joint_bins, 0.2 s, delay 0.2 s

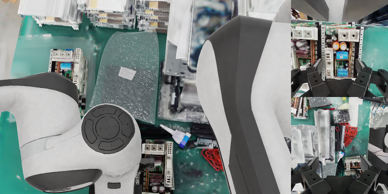R joints -1 -39 1 -152 0 113 46, 338 -157 321, 0 -1 -100, -100 2 0, 85. L joints -80 -52 92 -173 86 128 59, 240 71 56, -1 0 -100, -8 100 0, 67. Camera 118 8 874, 33 3 -94, 9 -100 0

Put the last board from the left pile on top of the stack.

128 128 128 128 128 128 128 255 127 128 128 128 128 128 128 200
